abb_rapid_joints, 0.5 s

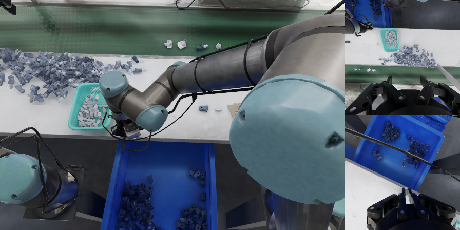R joints 144 -63 108 -135 -90 28, 226 156 15, 0 0 -100, -44 90 0, 13. L joints 73 -127 112 -102 -81 -16, 368 455 425, 47 2 -88, -2 100 1, 88. Camera -118 -16 750, 51 3 -86, 4 -100 -1
T_ROB_R: MoveAbsJ [144.3,-63.0,107.8,-134.8,-90.1,28.5], vmax, fine, tool0;
T_ROB_R: g_MoveTo 12.8;
T_ROB_L: MoveAbsJ [73.3,-126.7,112.4,-102.4,-81.4,-15.6], vmax, fine, tool0;
T_ROB_L: g_MoveTo 87.5;

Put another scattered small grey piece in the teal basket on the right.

T_ROB_R: MoveAbsJ [144.1,-68.7,105.0,-126.4,-90.0,28.4], vmax, fine, tool0;
T_ROB_R: g_MoveTo 0.1;
T_ROB_L: g_MoveTo 87.6;
